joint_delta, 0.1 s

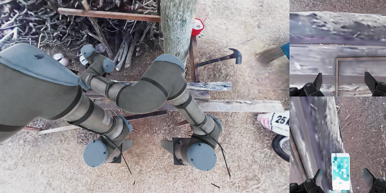R joints -31 -140 -63 -67 90 -20, 526 349 18, 1 -1 -100, 98 -21 1, 88. L joints -38 -105 -121 -44 90 49, 403 547 26, 0 0 -100, 3 -100 0, 87. Camera 76 9 754, 38 2 -93, 3 -100 -2

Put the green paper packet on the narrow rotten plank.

R500500500501500500497 L500500500500500500496
